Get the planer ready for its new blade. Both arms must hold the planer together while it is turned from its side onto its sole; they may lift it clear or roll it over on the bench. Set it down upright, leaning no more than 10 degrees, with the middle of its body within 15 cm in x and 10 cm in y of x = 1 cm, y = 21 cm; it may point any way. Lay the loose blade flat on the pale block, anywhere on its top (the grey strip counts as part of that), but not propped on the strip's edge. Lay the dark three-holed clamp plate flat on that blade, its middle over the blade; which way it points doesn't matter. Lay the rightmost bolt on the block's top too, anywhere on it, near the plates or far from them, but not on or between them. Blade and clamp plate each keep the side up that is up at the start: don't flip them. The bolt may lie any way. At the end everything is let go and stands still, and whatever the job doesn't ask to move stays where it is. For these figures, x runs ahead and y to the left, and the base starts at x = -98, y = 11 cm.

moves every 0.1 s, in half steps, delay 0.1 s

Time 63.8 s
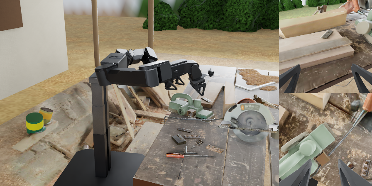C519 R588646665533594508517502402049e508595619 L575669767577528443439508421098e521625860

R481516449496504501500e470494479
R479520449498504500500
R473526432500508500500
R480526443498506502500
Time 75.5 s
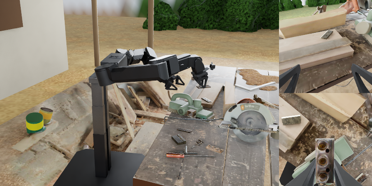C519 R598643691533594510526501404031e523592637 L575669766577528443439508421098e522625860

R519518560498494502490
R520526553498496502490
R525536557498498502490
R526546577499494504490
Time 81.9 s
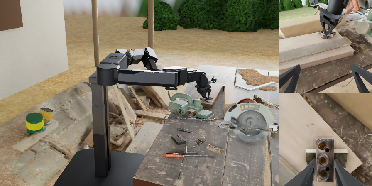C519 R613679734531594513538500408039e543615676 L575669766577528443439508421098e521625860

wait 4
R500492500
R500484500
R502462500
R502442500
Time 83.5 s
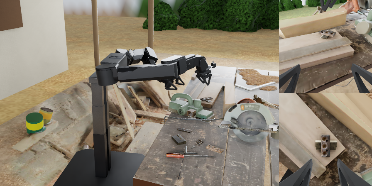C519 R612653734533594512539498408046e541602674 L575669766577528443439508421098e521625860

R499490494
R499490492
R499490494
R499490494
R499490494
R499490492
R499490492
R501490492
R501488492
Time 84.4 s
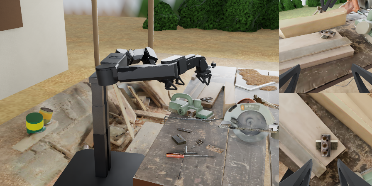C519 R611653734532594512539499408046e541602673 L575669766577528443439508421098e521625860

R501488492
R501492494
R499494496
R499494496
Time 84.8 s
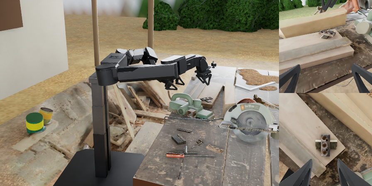C519 R611653734532594513539499408046e540602672 L575669766577528443439508421098e521625860

R501494496
R501494496
R501494496
R492486469500500502495
R483478442498498502495
R490476443500498500490
R490468445500498500490
R480470447498494502490
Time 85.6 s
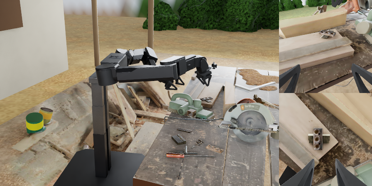C519 R609651724530595513540500408036e538600664 L575669767577528443439508421098e521625860

R480466432498494500495
R489470447e476466458
R487476451e475466460
R481480440494494499500
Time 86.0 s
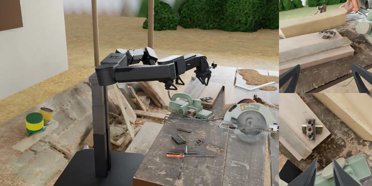C519 R605646713528595514543501410029e534597653 L575669766577528443439508421098e521625860

R478484423496494503500
R489488437
R486488444498500500500
R478490443496494501500e469474461
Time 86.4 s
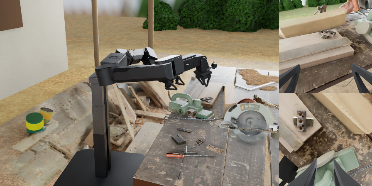C519 R602645702526596514546500411029e528594644 L575669766577528443439508421098e521625860

R476490423496496501500e459472453
R488488433
R486494444498498500500
R480500443497494505500
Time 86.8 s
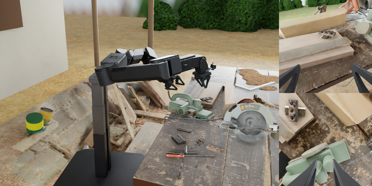C519 R598644691525596513548500412029e523592637 L575669766577528443439508421098e521625860

R478498423496498503500e460484458
R487494437e466478472
R485492440496500501500
R481496440498494502500
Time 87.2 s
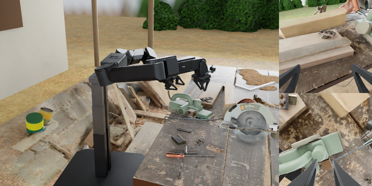C519 R595644679523597513550499414029e517591630 L575669766577528443439508421098e521625860

R478500423498498502500
R486498435
R485502442496500501500e472484483
R483504438496496501500e470482481
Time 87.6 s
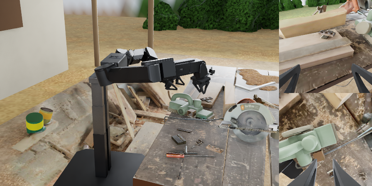C519 R591645667520597513554500416029e511591623 L575669766577528443439508421098e521625860

R479504416496500503500
R486502435
R489508439498502500500
R486514435496496501500
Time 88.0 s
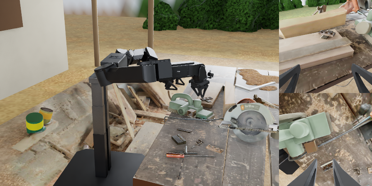C519 R586646658519597514558501418029e506590619 L575669766577528443439508421098e522625860

R482522414e472500479
R489516429496506503500e479492487
R488514433494502503500
R488508435
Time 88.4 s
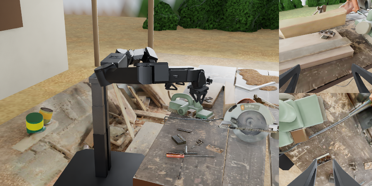C519 R583651646516598512559500419029e502591616 L575669766577528443439508421098e522625860

R483516418498502500500
R487518429
R490522435496504503500
R484532432495498505500
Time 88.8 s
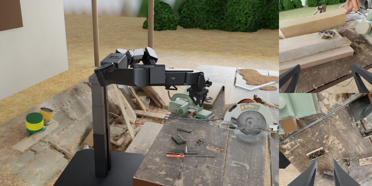C519 R581652636517598513562500422029e498593612 L575669766577528443439508421098e522625860

R478540415495502505500
R483530430496506503500
R484528434496504503500
R482530432496498503500
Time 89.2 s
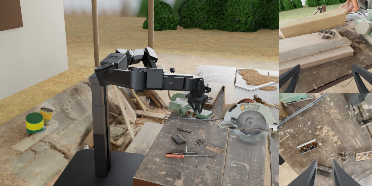C519 R578657625515598512563500423029e496596610 L575669766577528443439508421098e522625860

R477536417497502505500
R481532428497506505500
R483528430497504505500
R479530429495498505500
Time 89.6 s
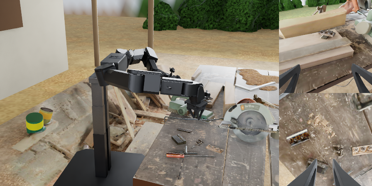C519 R574661614513598512567500426029e494599609 L575669766577528443439508421098e522625860

R478536415494504503500
R480528435496506503500
R480526435497506505500
R481524440497500505500
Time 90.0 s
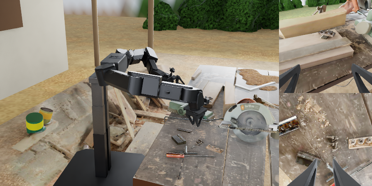C519 R571665604512599511567500426029e495601608 L575669766577528443439508421098e522625860

R484528436495504505500
R487522452494502503500
R493516463
R498512476
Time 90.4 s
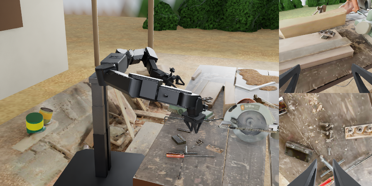C519 R567669593511599510568500426029e496604608 L575669766577528443439508421098e522625860

R498512478496500503500
R501510486
R504508489
R504506489
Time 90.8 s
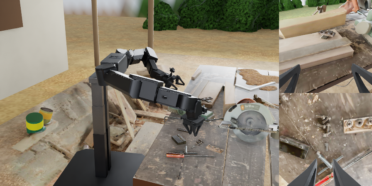C519 R566671589510599509567500426029e497605608 L575669766577528443439508421098e522625860

R504506489498498502500
R506506491
R508506497
R506502501
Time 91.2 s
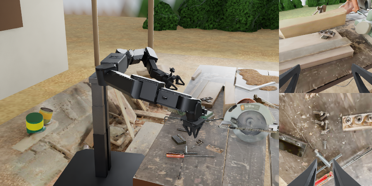C519 R565672587509599510568501427029e498606609 L575669766577528443439508421098e522625860

R507502503
R507502503
R507502503
R507502503
R507502505
R507502505
R507502505
R507502505
R507502505
R507502505
R507502505
R507518507498496500500
R508534511
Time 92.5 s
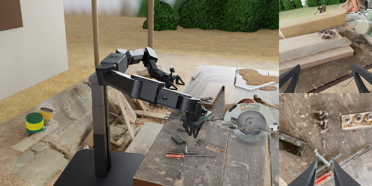C519 R566672586510599509568500427029e498606609 L575669766577528443439508421098e522625860

R506530511
R506524511499494504500
R510522510
R510526512
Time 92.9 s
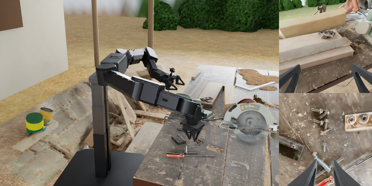C519 R566677587509599509569500428029e499608609 L575669766577528443439508421098e522625860

R506520509
R505516507
R505516507498496500500
R505520507
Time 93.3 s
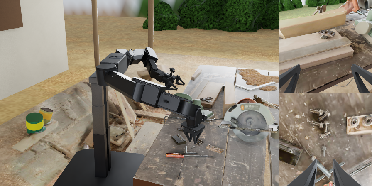C519 R566681587509599509569500428029e500610609 L575669766577528443439508421098e522625860

R506520511
R506514509
R506508511
R508504511
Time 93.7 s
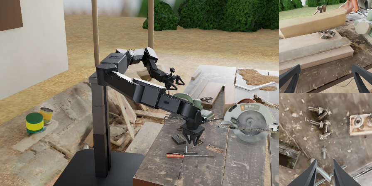C519 R566683587509599509569500428029e500611609 L575669766577528443439508421098e522625860

R508504511
R508504509
R508504509
R508504509
R508504509
R506504509
R506504509
R506504509
R505504507
R505504507
R505504507
R508510511498492500500
R511518516498488500500
R511522518500492502500
R511522514
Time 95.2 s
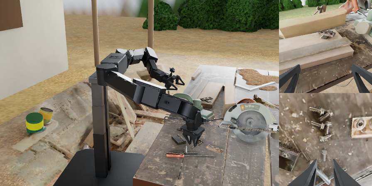C519 R567685589509599509573500431029e501612609 L575669766577528443439508421098e522625860

R507518507
R504516501
R505514503
R505514505
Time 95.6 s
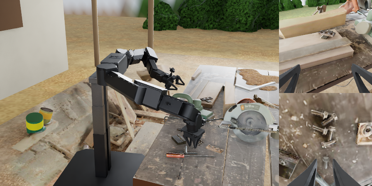C519 R567688589508599509573500432029e502613610 L575669766577528443439508421098e522625860

R507512505
R507512505
R505512505498500502495
R505510505498500502495
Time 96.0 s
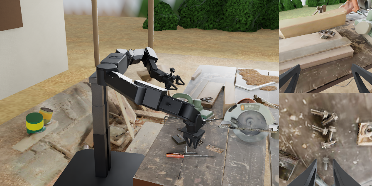C519 R567688589509599510573500432027e502614610 L575669766577528443439508421098e522625860

R505510507498498502490
R505512505498498502490
R505512505498500502490
R505510505498500502492
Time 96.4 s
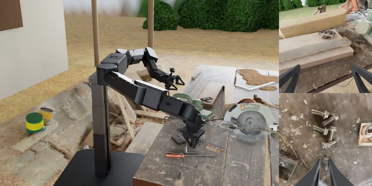C519 R567688589509599510573500432015e502614610 L575669766577528443439508421098e522625860

R507510505498500502493
R505512505498500502495
R505512505498500502495
R505512505498500502495
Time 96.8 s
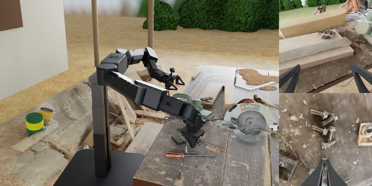C519 R567688589509599510573500432006e502614610 L575669766577528443439508421098e522625860

R505512505498500502495
R505498505498500502505
R505484505
R507464507
R507452503
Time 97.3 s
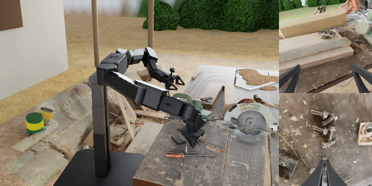C519 R566687589507599510572501431006e502613610 L575669766577528443439508421098e522625860

R508440501
R506440501
R500466500
R499486494
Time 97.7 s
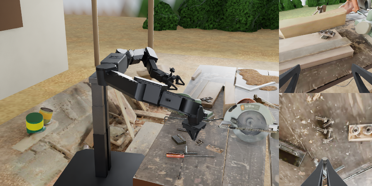C519 R568677590509599510573500431006e502609610 L575669766577528443439508421098e522625860

R495498495
R497498494
R497498494
R497498494
R497498494
R497498494
R497498494
R497496494
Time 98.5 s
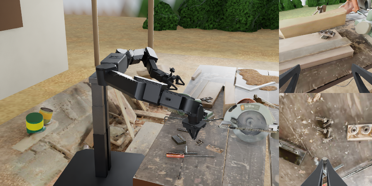C519 R568677590508599510573501432006e501608610 L575669766577528443439508421098e522625860

R497496494
R499496496
R499496494
R502484522498502498500
R509472551500504498500
R504472554504496497500
R506476556502496498500
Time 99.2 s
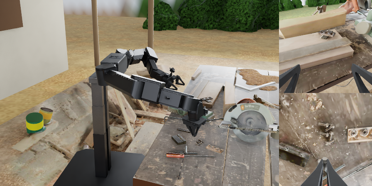C519 R569674595509599509571500429006e498606609 L575669766577528443439508421098e522625860

R505476558502502500500
R507466570504500497500
R505474550
R503476550502498500500
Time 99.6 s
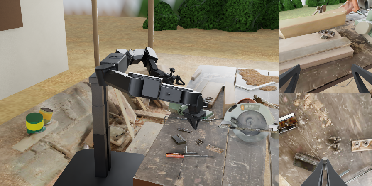C519 R571669608511599510570500429006e495602608 L575669766577528443439508421098e522625860

R504474554502506500500
R509464570
R503474552502496498500
R507476552500500498500
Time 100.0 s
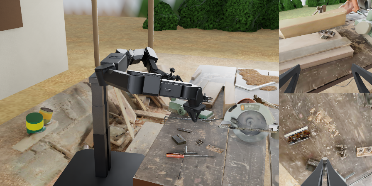C519 R572665616511599510567500426006e494599608 L575669766577528443439508421098e522625860

R510470563502504498500
R512460579
R511470559499496496500
R513472563499496496500
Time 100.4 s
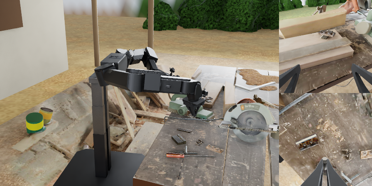C519 R574660626513599510563500423006e493596609 L575669766577528443439508421098e522625860

R515464570502500498500
R518456588501498496500
R517464568499494494500
R512466567501494496500
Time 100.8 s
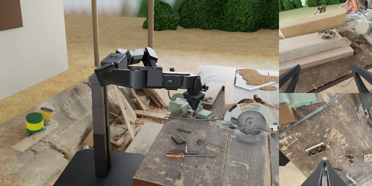C519 R575656636514598510561499421006e495594611 L575669766577528443439508421098e522625860

R515466568504502497500
R518456586
R513464569499494496500
R512470565499498496500
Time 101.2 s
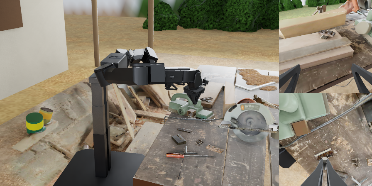C519 R578651648516598511560500420006e499590614 L575669766577528443439508421098e522625860

R513472571501502496500
R515464591501498496500
R511470571501494496500e522466533
R510476565501496496500e520470533
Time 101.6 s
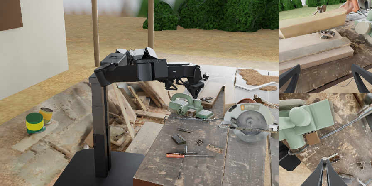C519 R580648658517598512556500417006e502587618 L575669766577528443439508421098e522625860

R511482563498504498500
R511488585500500498500
R507486570
R506486566500496498500
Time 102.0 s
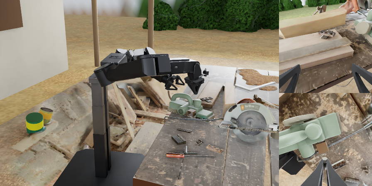C519 R582646669518598511554500416006e507584624 L575669766577528443439508421098e522625860

R513484573501502496500
R513486593501498496500
R505488572
R506490566502498498500
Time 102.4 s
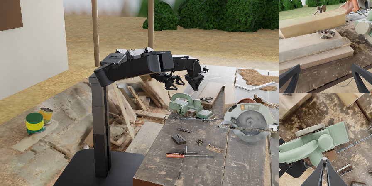C519 R584645682520597511552499415006e513581631 L575669766577528443439508421098e522625860

R511492571501504496500
R511494594501498496500
R503496573
R504500564502498500500
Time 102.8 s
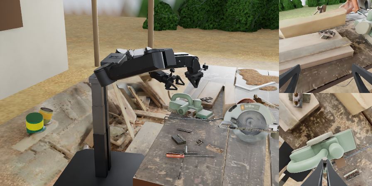C519 R587644694523597512550499413006e518580639 L575669766577528443439508421098e522625860

R509506570502504498500
R511510594502500498500e546518553
R503510573e535522536
R509518561502500500500
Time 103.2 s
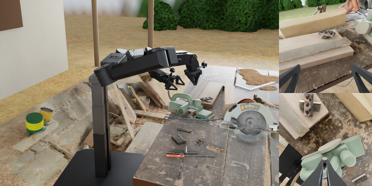C519 R587644705524596512547499412006e522580645 L575669766577528443439508421098e522625860

R517518560502506498500
R513524585502502498500
R506522564
R504526558502500500500e531532535
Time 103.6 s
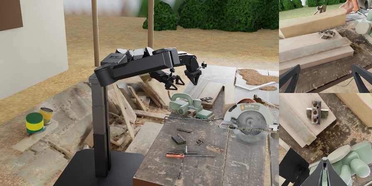C519 R590649717526596511545498411006e529585654 L575669766577528443439508421098e522625860

R513530561504504497500e533540539
R510542579504500499500
R503530560
R508524553502502498500
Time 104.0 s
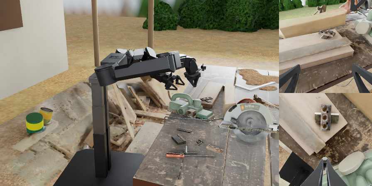C519 R591655726526596512543500409006e534590661 L575669766577528443439508421098e522625860

R516528556501506496500
R510544576
R505558570502500500500
R509562551e524560542
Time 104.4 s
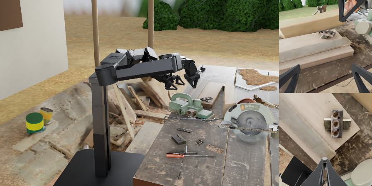C519 R593661736528595512540500408006e538594669 L575669766577528443439508421098e521625860

R505542528e516544521
R498540521
R501542514
R502540510
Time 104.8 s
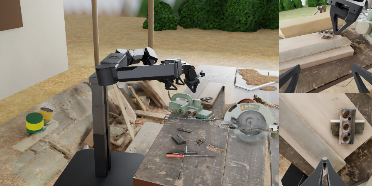C519 R594670740529595512539500408006e541602673 L575669766577528443439508421098e521625860

R496544511
R498530511
R500522510
R500518510
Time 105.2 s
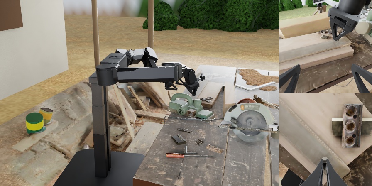C519 R594676740528595513538501408006e542606673 L575669766577528443439508421098e521625860

R497516509
R498512511498500498520e503518508
R498510511498498498520e503516508
R493510518502498502514
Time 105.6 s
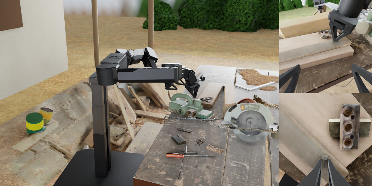C519 R595678739530595511538499407023e542608673 L575669766577528443439508421098e521625860

R495500515
R497500515
R497500515
R497500515
R497492515
R497484515
